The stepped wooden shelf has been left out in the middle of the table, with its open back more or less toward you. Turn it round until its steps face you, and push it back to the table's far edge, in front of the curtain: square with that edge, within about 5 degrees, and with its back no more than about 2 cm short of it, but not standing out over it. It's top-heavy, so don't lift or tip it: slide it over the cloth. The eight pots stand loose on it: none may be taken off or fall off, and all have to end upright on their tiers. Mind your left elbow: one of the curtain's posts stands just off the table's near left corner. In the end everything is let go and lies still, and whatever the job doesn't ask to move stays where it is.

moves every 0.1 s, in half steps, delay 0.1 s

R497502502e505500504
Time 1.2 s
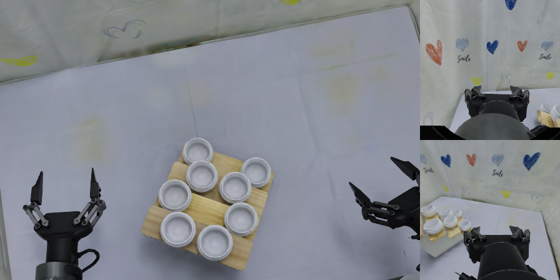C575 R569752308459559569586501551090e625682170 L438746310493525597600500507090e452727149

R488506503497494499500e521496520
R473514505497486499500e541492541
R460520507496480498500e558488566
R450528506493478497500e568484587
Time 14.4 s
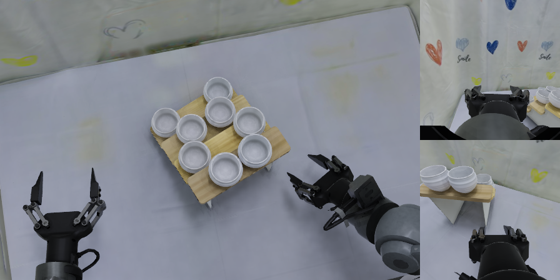C575 R541782316460575553579498561056e637658277 L438746310493525597600500507090e452727149

R475510473497510499500
R481508479
R484506489498504501500
R487504494498506501500
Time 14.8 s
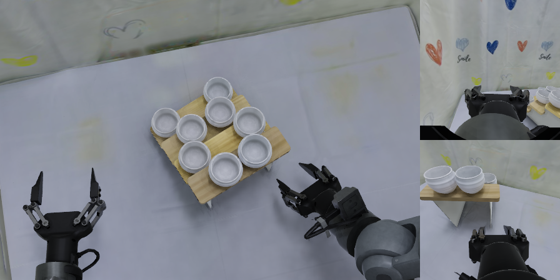C575 R537783313464575555583498556056e631661285 L438746310493525597600500507090e452727149

R482504492498506501500
R483504494500506500500
R482504492500504500500
R486504492
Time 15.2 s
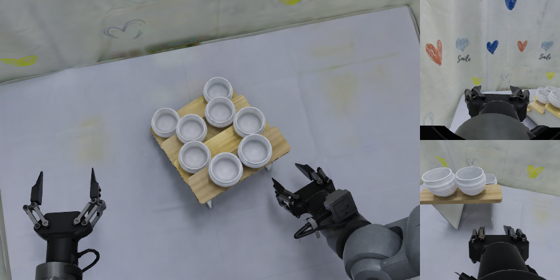C575 R535783313466575557585499552056e627664289 L438746310493525597600500507090e452727149

R491502493
R498502497
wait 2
R493516509
R487530522
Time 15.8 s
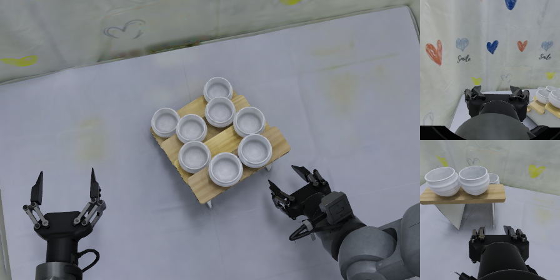C575 R533784313466575557585499552056e624666292 L438746310493525597600500507090e452727149

R480546533500500500486
R474554539500500500486
R474548534500500500490
R474546534500498500484
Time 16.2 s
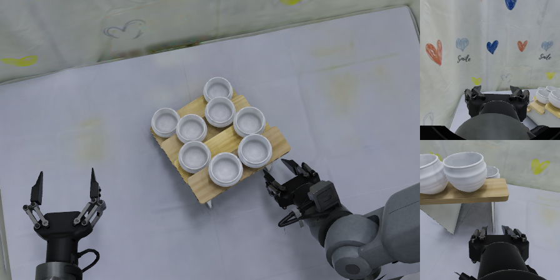C575 R529793320467575557586499551043e617671298 L438746310493525597600500507090e452727149

R475548533500498500486
R481540530502498499478
R483530519500498500485
R489516509500500500475
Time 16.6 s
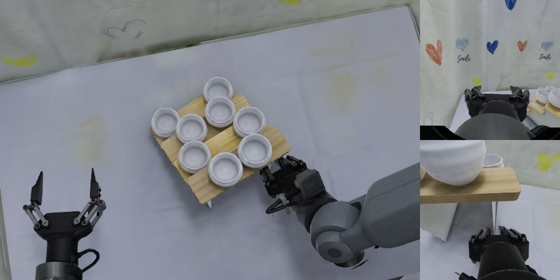C575 R526801326466575557586499552019e612675301 L438746310493525597600500507090e452727149

R496506505500500500481
R500502500500500500491
hold
hold
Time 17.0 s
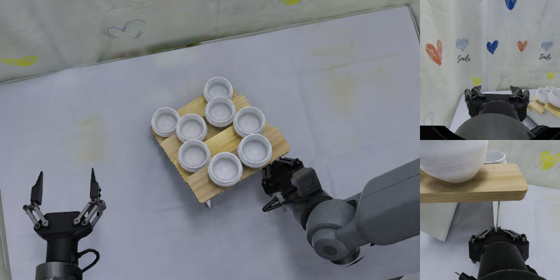C575 R525802326466575557586499552003e610676302 L438746310493525597600500507090e452727149

hold
R500496500503500493498
R501488502507500489498
R500490504505496492498
R501496509501492497498
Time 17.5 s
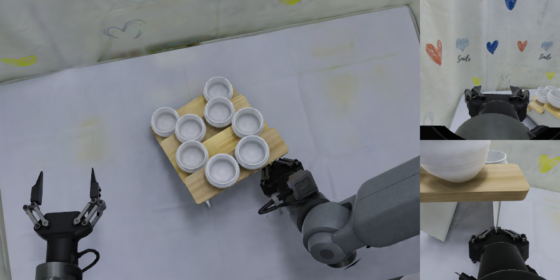C575 R525800326469575559585494552003e609675303 L438746310493525597600500507090e452727149

R503498517502486499498
R506498522502484499498
R508498530502480499498
R511498538502478499498
